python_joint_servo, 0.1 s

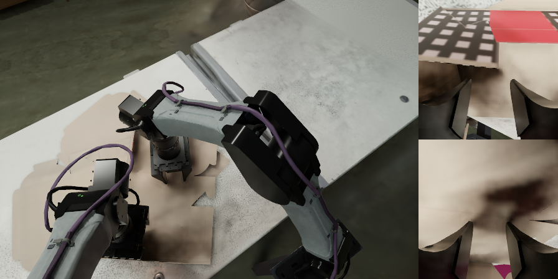R joints 23 127 94 -59 0 48, 346 -52 19, -2 0 -100, -42 -91 1, 43. L joints -27 101 63 -52 -7 -81, 255 83 41, 6 10 -99, 80 -59 -1, 52. Camera 99 -1 685, 39 -25 -89, -54 -84 0
right.servo_j([0.404, 2.211, 1.644, -1.025, -0.008, 0.838])
right.gripper.move(0.043)
left.servo_j([-0.473, 1.759, 1.097, -0.904, -0.123, -1.410])
left.gripper.move(0.052)

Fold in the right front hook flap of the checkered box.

right.servo_j([0.408, 2.184, 1.682, -1.082, 0.007, 0.834])
left.servo_j([-0.471, 1.802, 1.032, -0.779, -0.170, -1.417])
